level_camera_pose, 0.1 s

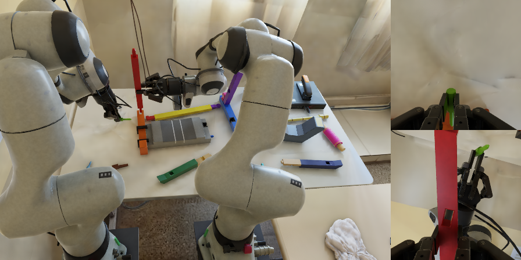R -176 730 871, -98 0 -19, 19 25 -95, 26. L -273 862 831, 26 96 4, -6 -2 100, 13. Camera 922, 5 74 67, 100 -7 0
R456683468402500481519525405026 L432716458526596504494498600013

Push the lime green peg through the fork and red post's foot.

R456683468402500480519525405000 L430720466525597503486500599000
